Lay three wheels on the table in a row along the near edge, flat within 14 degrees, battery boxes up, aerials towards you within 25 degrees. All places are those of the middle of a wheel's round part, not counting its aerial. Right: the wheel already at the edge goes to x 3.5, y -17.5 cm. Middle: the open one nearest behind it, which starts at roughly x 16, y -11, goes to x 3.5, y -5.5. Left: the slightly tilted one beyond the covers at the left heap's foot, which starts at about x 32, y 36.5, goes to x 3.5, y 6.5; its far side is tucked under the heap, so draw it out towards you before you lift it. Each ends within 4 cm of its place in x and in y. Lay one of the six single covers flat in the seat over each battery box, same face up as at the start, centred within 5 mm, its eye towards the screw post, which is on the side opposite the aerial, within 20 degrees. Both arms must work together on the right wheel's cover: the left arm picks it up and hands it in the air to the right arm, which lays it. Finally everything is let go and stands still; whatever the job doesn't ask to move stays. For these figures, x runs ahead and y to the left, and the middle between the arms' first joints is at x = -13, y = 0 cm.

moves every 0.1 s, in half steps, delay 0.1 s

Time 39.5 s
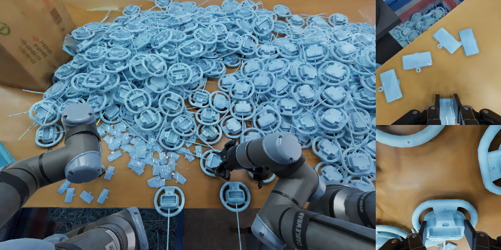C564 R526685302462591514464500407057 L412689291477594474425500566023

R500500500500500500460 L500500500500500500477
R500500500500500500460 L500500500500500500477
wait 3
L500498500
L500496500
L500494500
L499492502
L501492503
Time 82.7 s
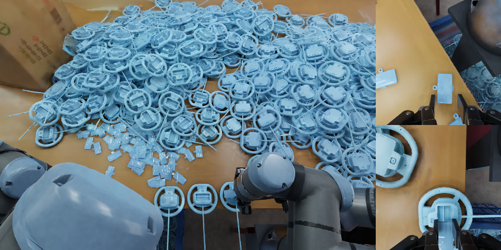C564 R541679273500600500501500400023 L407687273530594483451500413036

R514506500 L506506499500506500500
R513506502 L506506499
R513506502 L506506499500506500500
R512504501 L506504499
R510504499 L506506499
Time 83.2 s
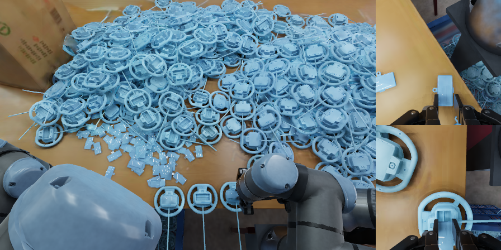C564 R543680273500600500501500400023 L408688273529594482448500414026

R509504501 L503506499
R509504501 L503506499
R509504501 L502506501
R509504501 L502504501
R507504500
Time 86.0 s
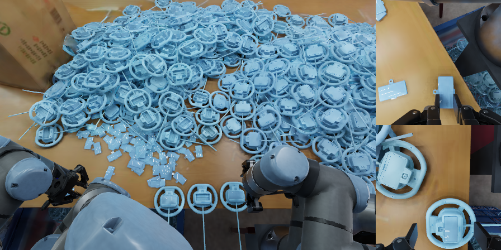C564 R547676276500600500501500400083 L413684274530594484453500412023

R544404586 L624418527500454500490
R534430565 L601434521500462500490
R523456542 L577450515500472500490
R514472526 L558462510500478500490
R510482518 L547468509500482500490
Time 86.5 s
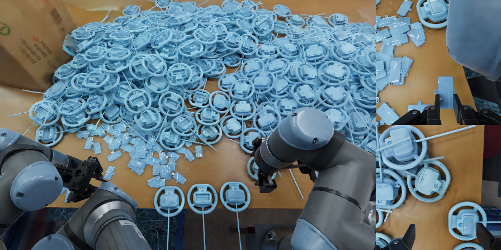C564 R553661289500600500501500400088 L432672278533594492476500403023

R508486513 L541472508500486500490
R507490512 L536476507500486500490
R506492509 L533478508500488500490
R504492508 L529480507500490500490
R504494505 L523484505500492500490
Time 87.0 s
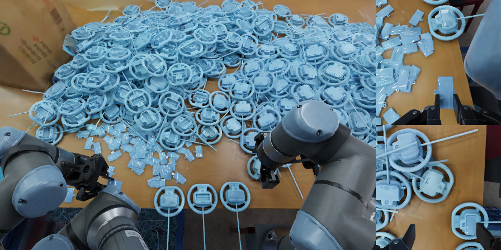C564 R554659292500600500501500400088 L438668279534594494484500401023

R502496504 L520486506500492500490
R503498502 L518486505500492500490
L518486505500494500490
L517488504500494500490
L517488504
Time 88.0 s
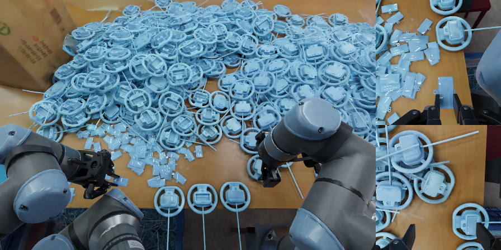C564 R554659292500600500501500400088 L444664280535594497491500400023

L508492503502496501490
L508494503
L508494503
L508494503500496500490
L508494503
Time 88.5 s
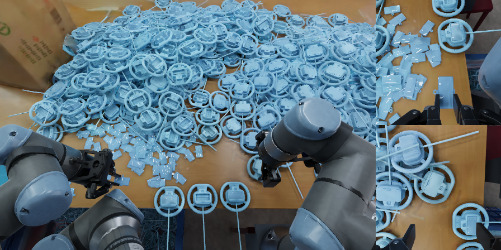C564 R554659292500600500501500400088 L445663280534594498492500400023

L506494502
L506494502
L506494502
L506494502500498500490
L508494503
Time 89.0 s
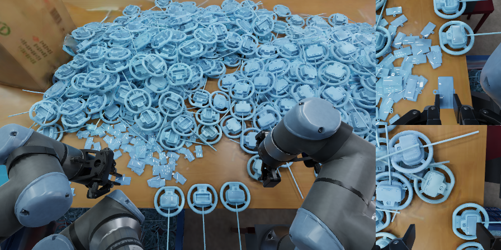C564 R554659292500600500501500400088 L446663281534594498494500400023

L506494502
L503496502
L503498502
hold
hold
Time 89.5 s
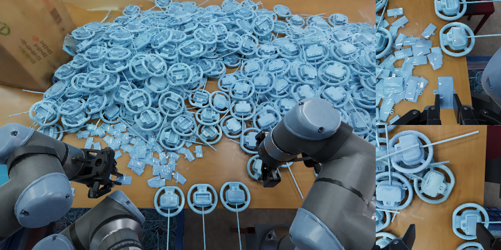C564 R554659292500600500501500400088 L447662281534594498494500400023

hold
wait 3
L504502505499498502490
L509506511498498503490
L519512518498498506490
L531518525497498508490
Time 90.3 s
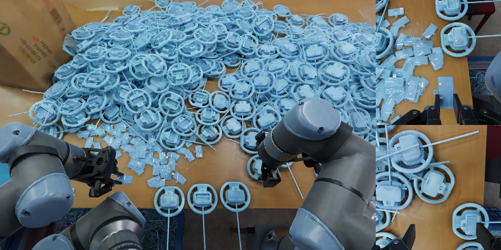C564 R554659292500600500501500400088 L447662282534594498495500400023

L547524531499498509490
L563530535499496509490
L582534535500496507490
L603536532500496507490
L622540526501496506490
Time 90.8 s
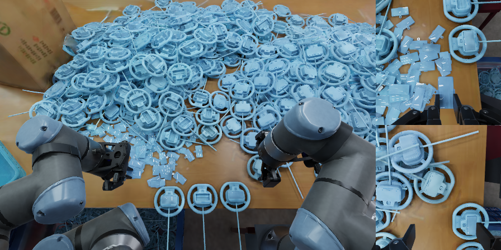C564 R554659292500600500501500400088 L455665287529596498496499400023

L640542513502496504490
L654544499503496502490
L665544482504494498490
L670542464503494495490
L671542445502496494490
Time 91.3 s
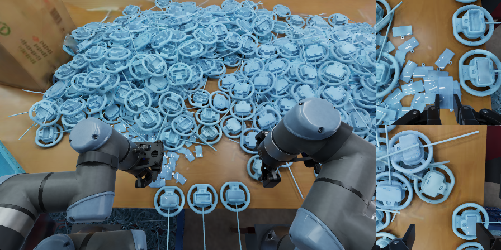C564 R554659292500600500501500400088 L475671289528596500499501400023

L665538432500496493490
L654536419498498492490
L636532415498498492490
L614528417498498492490
L592522426498498492490
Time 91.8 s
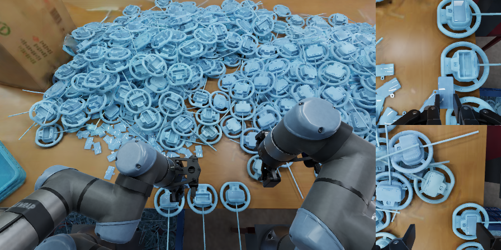C564 R554659292500600500501500400088 L500677280531595501500501400023

L565516442499498494490
L540510462
L523506477
L510504488
L504502493
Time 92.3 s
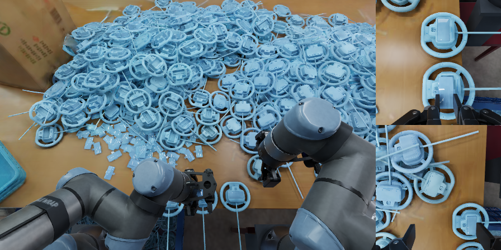C564 R554659292500600500501500400088 L509679272534594501501500400023

L501502496
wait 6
L500502500
L500504500
L500506500
L500508500
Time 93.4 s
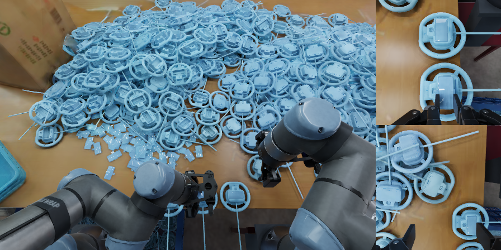C564 R554659292500600500501500400088 L510679271534594501501500400023

L500508500
L502508501
L503508499
L503508499
L501508498
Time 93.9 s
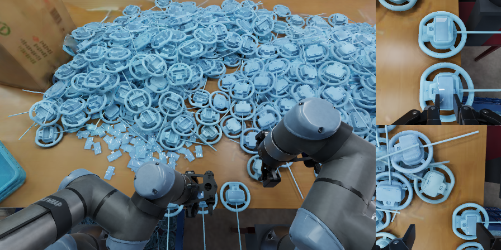C564 R554659292500600500501500400088 L510681271534594501501501400023

L501508498
L501506498
L500504500
hold
hold
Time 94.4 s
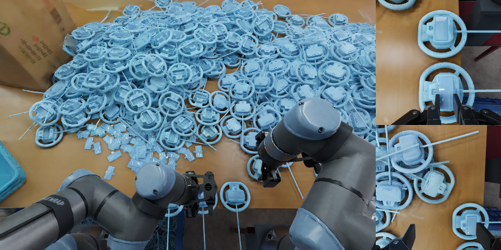C564 R554659292500600500501500400088 L510681271534594501501501400023

hold
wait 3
L500500500500500500540
L500500500500500500540
L500500500500500500540
L500500500500500500540
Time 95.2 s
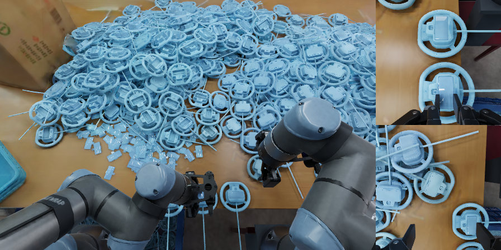C564 R554659292500600500501500400088 L510682271534594501501500400028

L493478503500500500540
L487456506500500500539
L461424520500500500525
L435398534500500500524
L411378544500500500514
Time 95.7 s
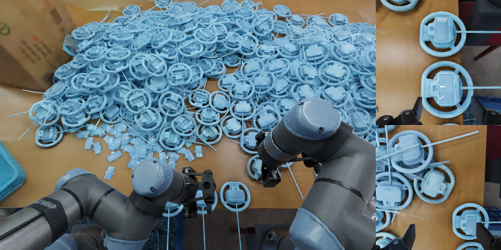C564 R554659292500600500501500400088 L508677272534594501501500400080

L395368550
L414396539
L415396538
L415396538
L432418530
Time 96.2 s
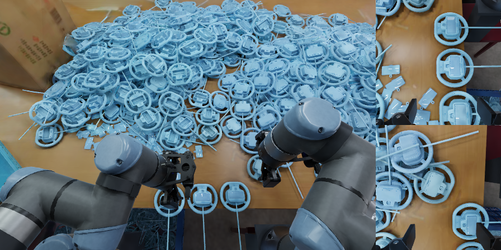C564 R554659292500600500501500400088 L494660279534594501501500400087

L452442521
L472466510
L487482506
L493490503
L499494502
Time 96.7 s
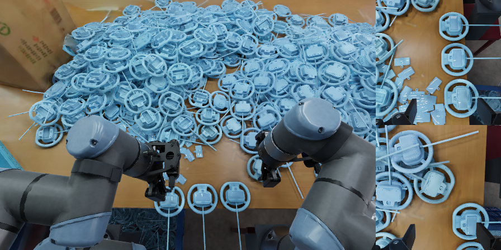C564 R554659292500600500501500400088 L487652282534594501501500400087

hold
hold
hold
hold
hold
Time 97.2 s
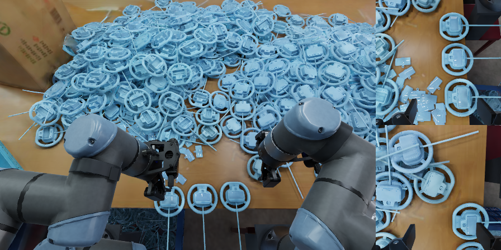C564 R554659292500600500501500400088 L487652282534594501501500400087

hold
hold
hold
hold
hold
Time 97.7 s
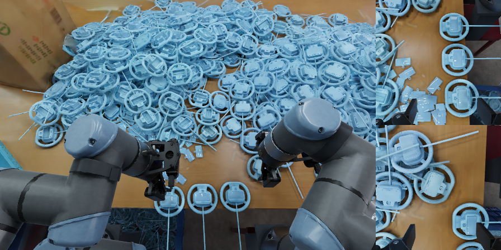C564 R554659292500600500501500400088 L487651282534594501501500400087

hold
hold
hold
hold
hold
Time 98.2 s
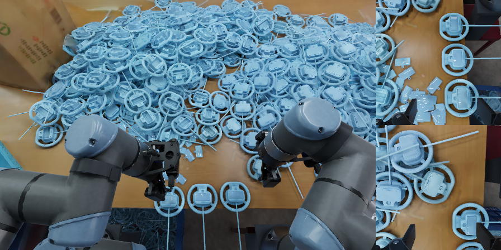C564 R554659292500600500501500400088 L487652282534594501501500400087

done
